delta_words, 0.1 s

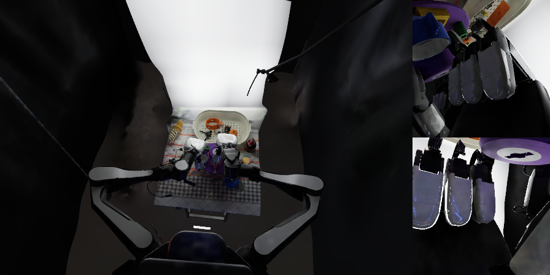R 61 1039 540, -63 76 16, -24 0 -97, 70, tips 33 120 73, 35 23 80, 22 74 7, 37 72 -7, 50 71 -23. L -11 1057 513, 49 87 -4, 9 -1 100, 50, tips 23 -108 80, 23 -32 82, 19 -76 9, 34 -74 0, 49 -77 -18. Camera 1162, 1 86 52, 100 -1 0

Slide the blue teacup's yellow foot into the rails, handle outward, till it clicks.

R right 0 close 44t500500500i500500500 L away 12 tipaway 0 close 49t500499500i500500500
